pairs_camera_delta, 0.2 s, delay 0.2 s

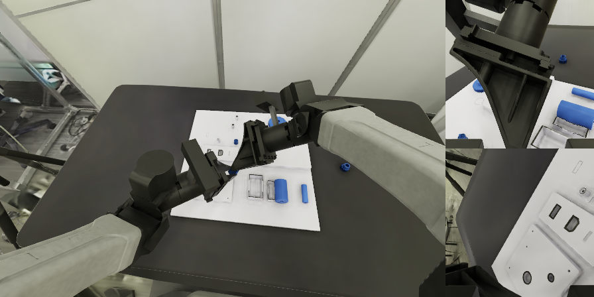R 39 47 469, -82 25 52, 55 3 84, 24. L 18 61 468, 84 -30 45, 47 81 -34, 17. Camera 515, -4 -54 -84

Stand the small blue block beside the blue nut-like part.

R: position x=+1 y=+6 z=-3 rotation rx=-0.5 ry=-0.1 rz=+0.0 grip=-1 | L: position x=+0 y=+0 z=+0 grip=-14
